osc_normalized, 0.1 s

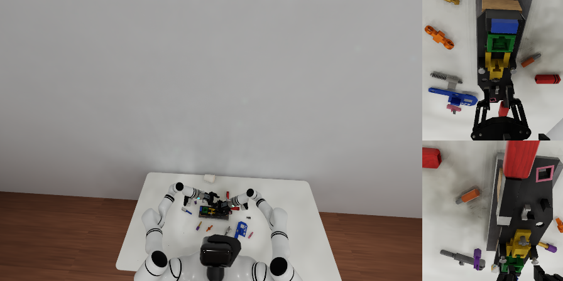R 377 15 116, -4 71 -71, -100 -5 0, 28. L 408 1 184, 0 -81 -59, 100 -3 4, 43. Camera -51 22 1338, 66 3 -75, 4 -100 0

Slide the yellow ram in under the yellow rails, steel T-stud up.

[0.003, -0.001, 0.001, 0.000, 0.000, 0.000, 0.10, -0.003, 0.014, -0.003, 0.000, 0.000, 0.000, -0.42]
